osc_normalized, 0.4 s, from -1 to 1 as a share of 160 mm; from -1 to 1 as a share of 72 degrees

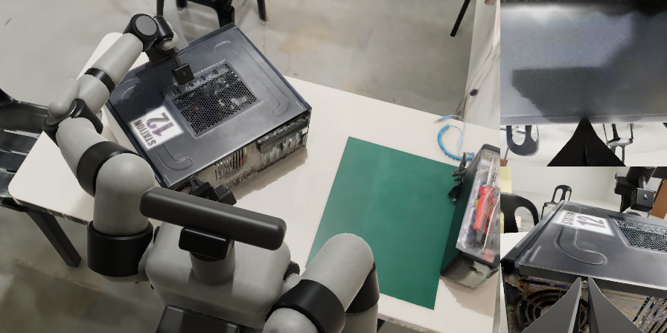R 283 164 165, 64 77 -1, 75 -63 20, 6. L 594 361 184, 27 34 -90, -78 63 0, 0. Camera -266 -126 1242, 49 14 -86, 28 -96 0

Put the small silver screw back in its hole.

[0.000, -0.001, 0.011, 0.006, -0.002, -0.003, 0.52, 0.001, -0.001, 0.000, 0.000, 0.000, 0.000, 1.00]
